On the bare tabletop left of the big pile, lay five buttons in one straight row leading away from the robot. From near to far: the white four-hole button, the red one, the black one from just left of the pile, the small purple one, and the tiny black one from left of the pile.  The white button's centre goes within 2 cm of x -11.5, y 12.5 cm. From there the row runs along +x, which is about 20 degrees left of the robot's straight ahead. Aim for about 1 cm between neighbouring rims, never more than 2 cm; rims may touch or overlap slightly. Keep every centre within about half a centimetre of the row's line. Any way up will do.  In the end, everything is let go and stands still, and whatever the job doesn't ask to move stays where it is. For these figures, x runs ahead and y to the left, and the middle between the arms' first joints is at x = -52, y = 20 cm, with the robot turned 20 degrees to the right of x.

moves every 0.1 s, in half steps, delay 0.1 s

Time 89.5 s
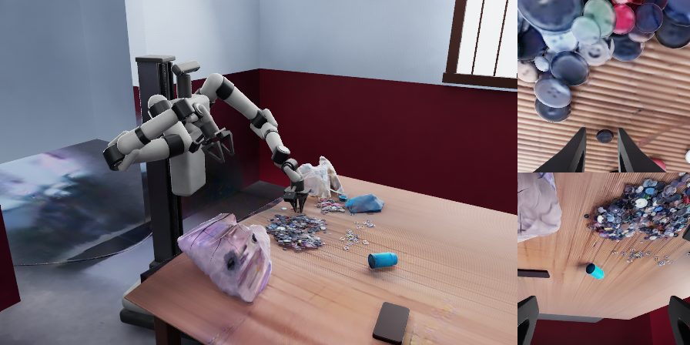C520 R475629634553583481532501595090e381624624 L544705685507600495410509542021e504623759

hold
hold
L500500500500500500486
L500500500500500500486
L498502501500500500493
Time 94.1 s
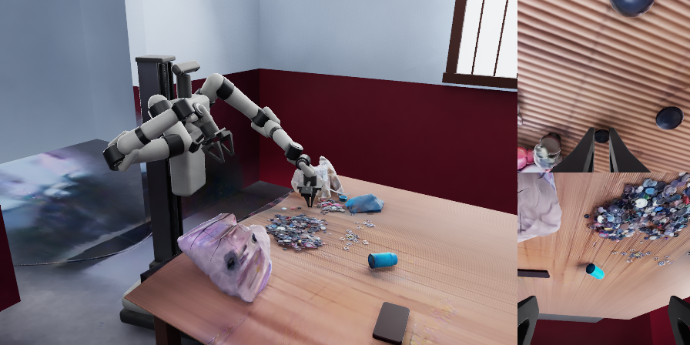C520 R475629634553583481532501595090e381624624 L558704696504600496404505527010e505621761

hold
hold
hold
L500500500500498500511
L500500500500498500511
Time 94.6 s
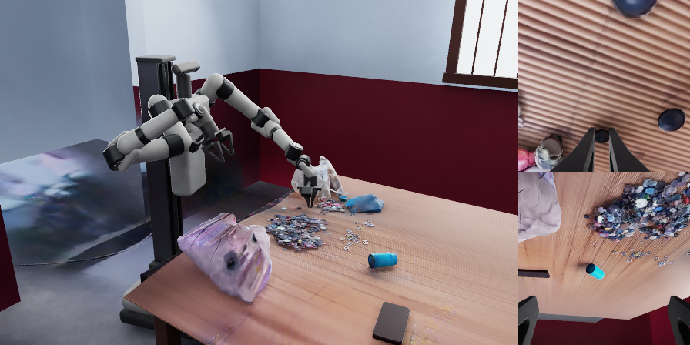C520 R475629634553583481532501595090e381624624 L558704696504600495404505527011e505622761

L500500500500498500509
hold
hold
hold
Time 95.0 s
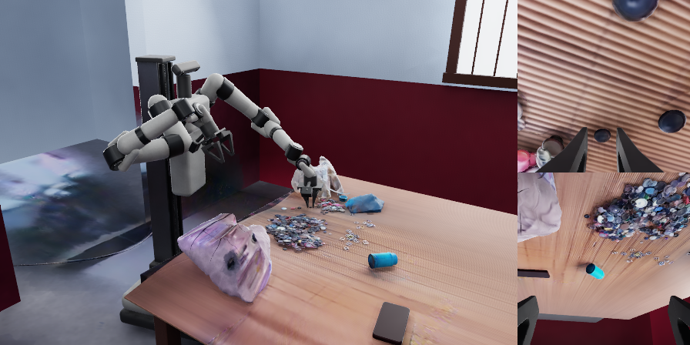C520 R475629634553583481532501595090e381624624 L558704696504600495404505526020e505622761

hold
L500490500
L499478503
L503474490494492500500
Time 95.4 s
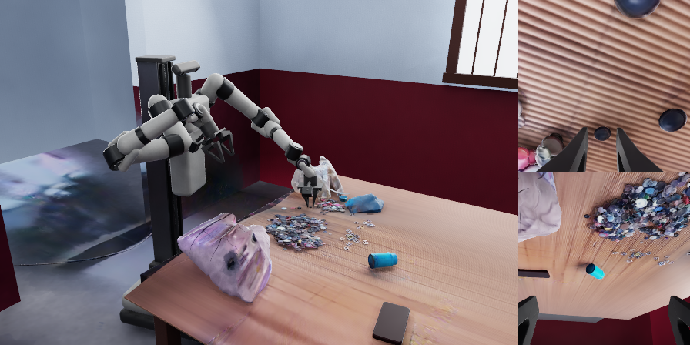C520 R475629634553583481532501595090e381624624 L558703695505600495403506526020e505622761

L506472475487486498500
L510478462480478499500
L505482449477476500500
L503490439475474501500
